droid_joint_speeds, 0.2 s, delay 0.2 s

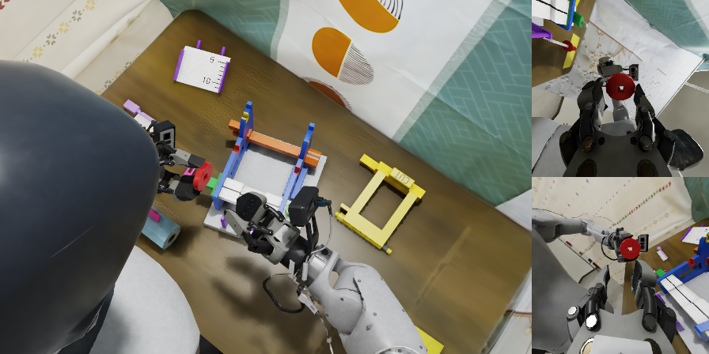R joints -32 -27 -1 -109 -7 -45 -10, 289 -25 262, 5 99 11, 81 3 -59, 40. L joints 59 -20 -21 -119 -79 -15 -26, 302 66 252, 35 -94 -3, 51 16 85, 48. Camera 113 -203 1105, 28 19 -94, 55 -83 0

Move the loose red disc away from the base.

[-0.54, 0.18, -0.07, -0.06, -0.35, 0.02, -0.93, 0.68, -0.29, 0.08, -0.05, 0.18, 0.38, 0.41, -0.21, 0.97]
